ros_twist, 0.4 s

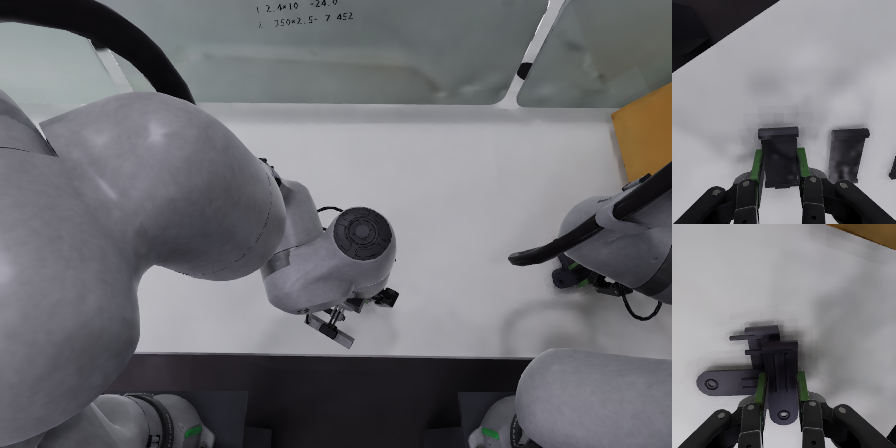R 290 -460 24, 0 0 -100, -96 -28 0, 30. L 253 -35 25, 9 -3 -100, 47 88 1, 34. Camera 3 2 849, 43 1 -90, 0 -100 -1

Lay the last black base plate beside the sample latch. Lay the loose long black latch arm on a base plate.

right_twist: {linear: {x: 0.000, y: 0.000, z: 0.000}, angular: {x: 0.00, y: 0.00, z: 0.00}}
right_gripper: {position: 0.000}
left_twist: {linear: {x: -0.001, y: 0.001, z: 0.001}, angular: {x: 0.00, y: 0.00, z: 0.00}}
left_gripper: {position: 0.000}
